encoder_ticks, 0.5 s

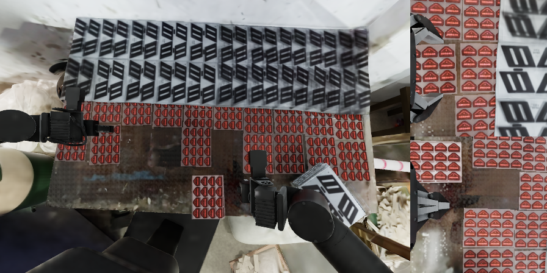R joints -51 -66 81 -125 -123 47 -60, 278 -205 87, 13 5 -99, 40 -92 0, 0. L joints -78 89 -125 -121 126 12 46, 253 391 35, 14 6 -99, 38 -92 0, 94. Camera 275 -50 751, 15 7 -99, 39 -92 0
1463,1296,2973,625,649,2577,1360,0,1161,3063,623,670,3480,2187,2575,94

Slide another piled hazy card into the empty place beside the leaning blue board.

1463,1296,2973,625,649,2577,1360,0,1206,3015,586,685,3473,2090,2549,94
